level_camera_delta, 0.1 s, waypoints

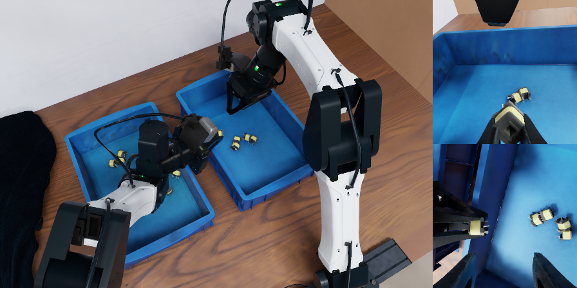R 44 661 515, -41 90 -12, 67 39 64, 38. L -5 723 474, 75 27 61, 61 10 -79, 14. Camera 834, 0 85 53, 100 0 0

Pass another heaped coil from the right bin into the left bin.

R537547508518489479501 L439461464502493515495
